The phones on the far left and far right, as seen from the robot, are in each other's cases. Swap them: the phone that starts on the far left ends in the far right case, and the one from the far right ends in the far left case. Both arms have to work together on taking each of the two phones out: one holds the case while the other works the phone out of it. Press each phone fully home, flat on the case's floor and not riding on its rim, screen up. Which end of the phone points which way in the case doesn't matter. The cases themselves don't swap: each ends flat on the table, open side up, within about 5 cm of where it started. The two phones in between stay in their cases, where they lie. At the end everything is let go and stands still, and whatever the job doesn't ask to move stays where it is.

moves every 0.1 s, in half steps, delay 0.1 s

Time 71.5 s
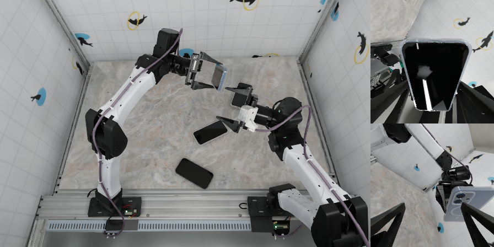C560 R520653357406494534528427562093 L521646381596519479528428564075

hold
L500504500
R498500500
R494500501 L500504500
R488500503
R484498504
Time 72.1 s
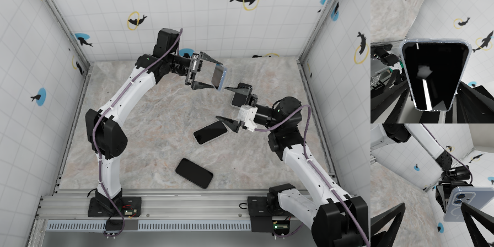C560 R520653357406494534527427563093 L521646381596519479528428564075

R481498508 L500504500
R479496509
R485496508
R487498508
R485498506
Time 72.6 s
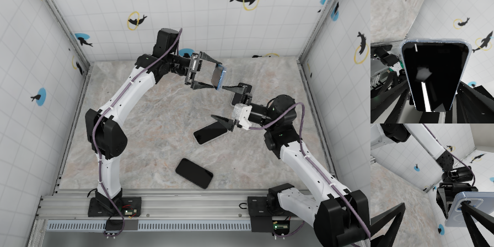C560 R516653358406494534527427563093 L521646381596519480527428564075

R483498506
R487496506 L500504500
R487496506
R484498504 L502504498
R486498502 L504504498
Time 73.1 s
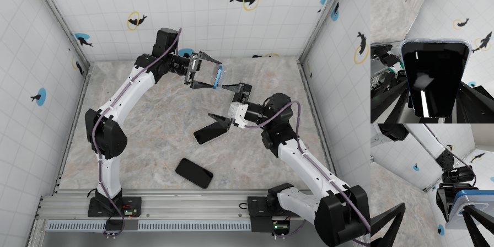C560 R513653360407495535528427563093 L520646382596519480527428564075

R490498499 L503504496
R492498497 L505504495
R494498497 L505504495
R494498497 L505504495
R495498495 L505504495
